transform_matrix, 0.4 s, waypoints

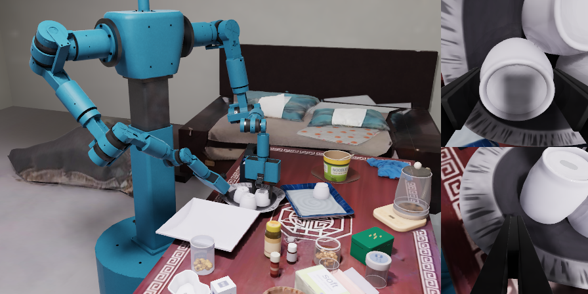R 272 177 47, 5 67 -74, 100 -7 0, 0. L 398 268 55, 2 0 -100, -92 -39 -2, 63. Base. Camera 1496 -1003 875, -68 64 -34, 68 73 0
right matrix: 0.053 0.997 0.047 0.272 0.739 -0.071 0.670 0.177 0.671 -0.001 -0.741 0.047; gripper: 0.000
left matrix: 0.394 -0.919 0.020 0.398 -0.919 -0.394 -0.001 0.268 0.009 -0.018 -1.000 0.055; gripper: 0.063
base: 0.000 0.000 0.000

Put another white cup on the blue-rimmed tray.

right matrix: 0.053 0.997 0.047 0.273 0.739 -0.071 0.670 0.177 0.671 -0.001 -0.741 0.047
left matrix: 0.573 -0.819 0.010 0.428 -0.819 -0.573 -0.004 0.300 0.008 -0.006 -1.000 0.104; gripper: 0.056
